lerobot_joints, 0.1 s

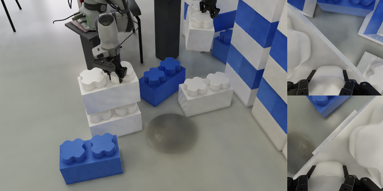R joints -31 46 6 -156 10 201 34, 268 -434 403, -1 2 -100, -95 -32 1, 55. L joints 3 34 -13 -160 -37 191 -59, 292 298 455, -6 1 -100, 100 -6 -6, 55. Camera 1220 -1088 1367, -54 48 -69, 69 72 -5
{"right_j1.pos": -31.4, "right_j2.pos": 46.0, "right_j3.pos": 6.2, "right_j4.pos": -156.4, "right_j5.pos": 10.0, "right_j6.pos": 201.5, "right_j7.pos": 34.1, "right_grip.pos": 62, "left_j1.pos": 3.2, "left_j2.pos": 33.6, "left_j3.pos": -12.6, "left_j4.pos": -159.7, "left_j5.pos": -36.7, "left_j6.pos": 190.7, "left_j7.pos": -58.6, "left_grip.pos": 62}

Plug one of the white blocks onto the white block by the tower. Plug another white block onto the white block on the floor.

{"right_j1.pos": -30.8, "right_j2.pos": 50.6, "right_j3.pos": 5.4, "right_j4.pos": -152.2, "right_j5.pos": 10.5, "right_j6.pos": 202.7, "right_j7.pos": 34.2, "right_grip.pos": 18, "left_j1.pos": -16.3, "left_j2.pos": 34.2, "left_j3.pos": -8.0, "left_j4.pos": -153.1, "left_j5.pos": -37.5, "left_j6.pos": 185.9, "left_j7.pos": -58.7, "left_grip.pos": 17}
